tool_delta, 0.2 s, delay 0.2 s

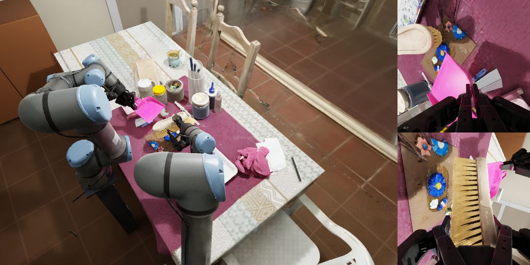R -107 929 779, -44 50 75, -45 -84 29, 68. L -340 937 899, 48 87 -11, -87 49 10, 6. Camera 1082, 0 79 62, 100 0 0

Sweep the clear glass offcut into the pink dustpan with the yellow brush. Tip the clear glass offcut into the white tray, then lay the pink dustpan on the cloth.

R501497528502501498460 L498526504499504505494
